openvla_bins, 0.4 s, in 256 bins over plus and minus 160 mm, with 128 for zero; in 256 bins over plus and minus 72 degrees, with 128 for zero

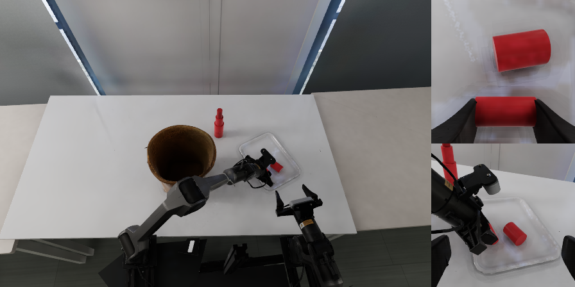R 281 180 949, -19 -67 72, 97 -23 5, 100. L 221 121 1140, 50 8 86, 58 70 -41, 48. Camera 1073, 1 -50 -86

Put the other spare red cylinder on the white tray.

128 128 128 128 128 128 255 131 132 134 129 129 128 179
